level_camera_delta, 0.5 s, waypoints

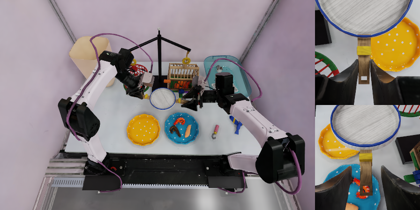R 110 631 397, -95 26 18, 18 0 98, 44. L -94 630 433, 63 77 -11, -18 0 -98, 17. Camera 849, -2 86 51, 100 3 0

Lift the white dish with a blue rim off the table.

R500499500500500500456 L500500500500500500483
